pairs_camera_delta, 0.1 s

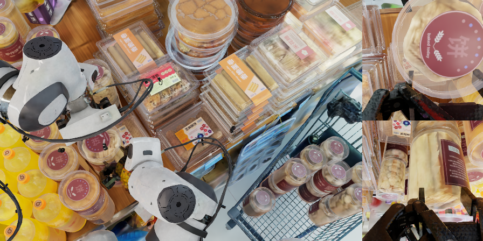R -176 97 843, -50 -13 86, -69 66 -30, 52. L -240 29 882, 4 48 87, -86 46 -22, 79. Camera 1238, 0 -41 -91

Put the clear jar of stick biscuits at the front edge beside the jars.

R: position x=+16 y=+16 z=-14 rotation rx=+0.8 ry=-0.6 rz=+0.6 grip=+1 | L: position x=+24 y=+29 z=-16 rotation rx=-0.8 ry=+0.9 rz=-0.4 grip=-1
